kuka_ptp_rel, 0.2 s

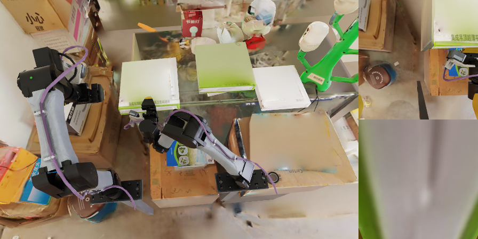R joints 60 142 68 73 62 -90, 378 105 59, 100 -3 -1, 1 2 100, 86. L joints 13 78 96 -84 7 11, 274 303 296, 43 -3 -90, 0 -100 3, 93. Camera -168 -7 896, 47 -2 -88, -8 -100 -2

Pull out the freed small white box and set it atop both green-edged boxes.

R: PTP_REL {A1 0.00, A2 -0.18, A3 -0.02, A4 -0.20, A5 0.00, A6 -0.05}
R: GRIP(46.1)
